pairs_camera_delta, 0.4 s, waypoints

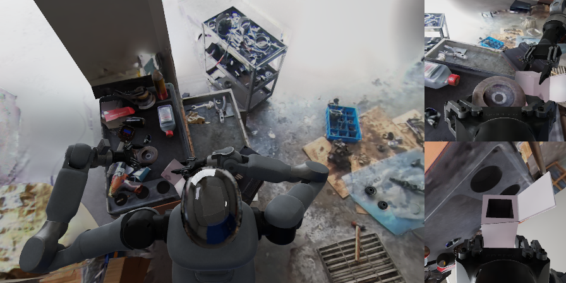R -178 127 1176, -90 16 42, -28 53 -80, 54. L -298 65 1153, 72 1 70, 45 75 -48, 98. Camera 1198, -1 -46 -89

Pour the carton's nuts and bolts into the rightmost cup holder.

R: position x=+11 y=+15 z=-6 rotation rx=+9.3 ry=-10.1 rz=+1.4 grip=-15 | L: position x=+0 y=+0 z=+0 rotation rx=+0.0 ry=+0.0 rz=+0.0 grip=-14
